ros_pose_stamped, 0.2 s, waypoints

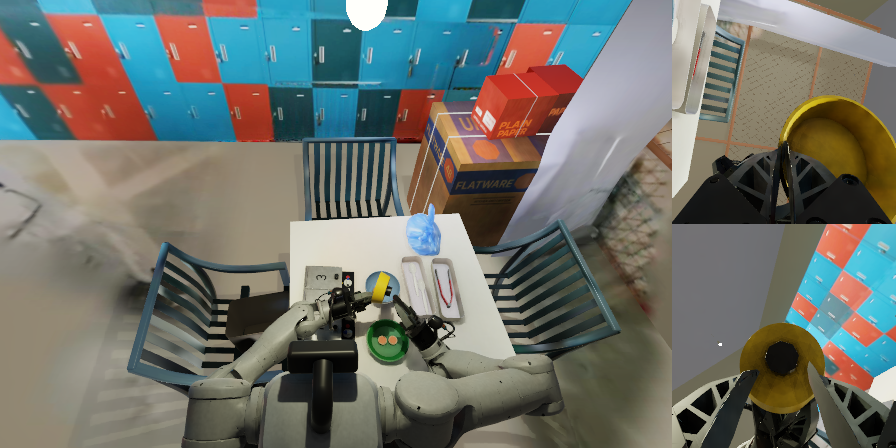R 356 -225 237, 69 61 40, 65 -27 -71, 47. L 390 -176 204, 25 -96 16, 19 21 96, 4. Camera -123 -10 1219, 62 -2 -78, -1 -100 2
right_pose: {position: {x: 0.3558, y: -0.2249, z: 0.2374}, orientation: {x: -0.544, y: 0.044, z: -0.580, w: 0.604}}
right_gripper: {position: 0.0470}
left_pose: {position: {x: 0.3895, y: -0.1764, z: 0.2042}, orientation: {x: 0.629, y: 0.159, z: 0.006, w: 0.761}}
left_gripper: {position: 0.0042}

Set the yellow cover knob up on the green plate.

right_pose: {position: {x: 0.3638, y: -0.2174, z: 0.2426}, orientation: {x: -0.542, y: 0.042, z: -0.580, w: 0.607}}
right_gripper: {position: 0.0461}
left_pose: {position: {x: 0.3893, y: -0.1764, z: 0.2042}, orientation: {x: 0.629, y: 0.159, z: 0.006, w: 0.761}}
left_gripper: {position: 0.0000}
